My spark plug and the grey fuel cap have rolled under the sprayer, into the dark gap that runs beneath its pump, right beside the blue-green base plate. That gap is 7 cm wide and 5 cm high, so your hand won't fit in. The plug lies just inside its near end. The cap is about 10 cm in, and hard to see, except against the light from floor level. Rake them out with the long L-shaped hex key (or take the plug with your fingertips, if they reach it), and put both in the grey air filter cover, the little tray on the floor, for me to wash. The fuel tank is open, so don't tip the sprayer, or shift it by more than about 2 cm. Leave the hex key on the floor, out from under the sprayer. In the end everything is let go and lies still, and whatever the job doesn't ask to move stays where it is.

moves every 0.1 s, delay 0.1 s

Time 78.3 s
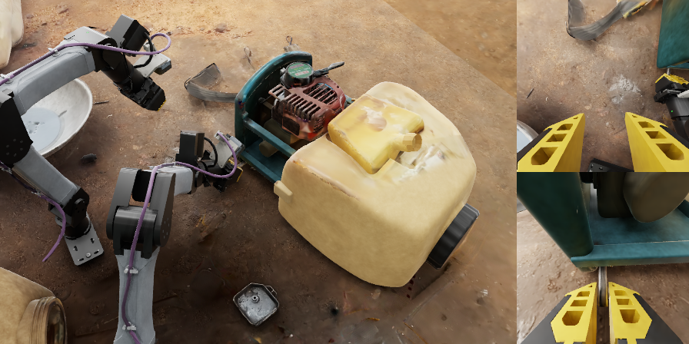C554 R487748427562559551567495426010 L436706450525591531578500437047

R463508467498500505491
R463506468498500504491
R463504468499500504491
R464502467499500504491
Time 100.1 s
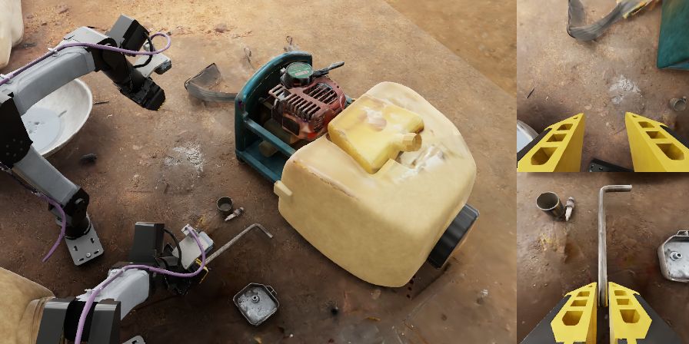C554 R469746357551575542566497425010 L436706450525591532578500437047

R497519498499498504491
R497518497499498504491
R497517496499498503491
R498516497499499503491
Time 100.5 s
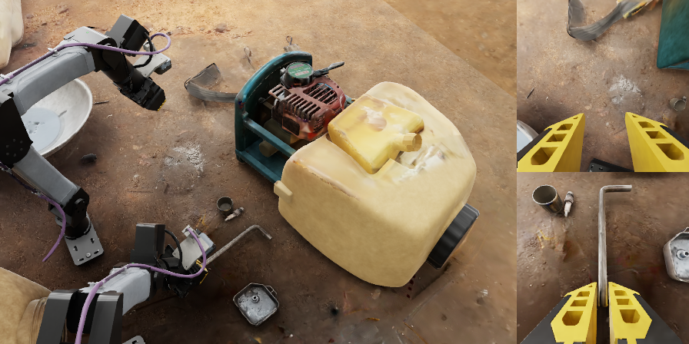C554 R469748357550576542567498425010 L436706450525591532578500437047

R498515497499499503491
R498514496499499503491
R498512496499499503491
R498512496499499503491
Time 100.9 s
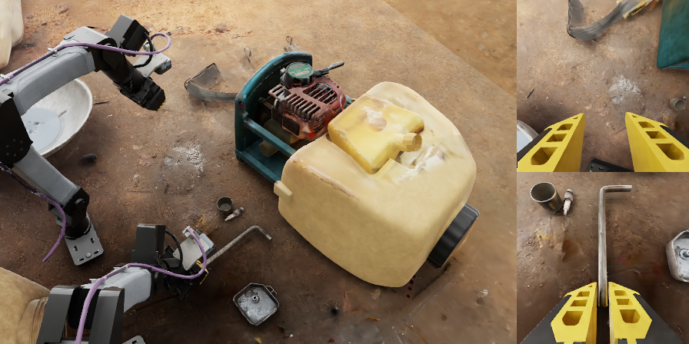C554 R469749357550576542567498425010 L436706450525591532578500437047

R498512496499499503531
R498512496499499503531
R498511495498499503522
R497510494497498503500
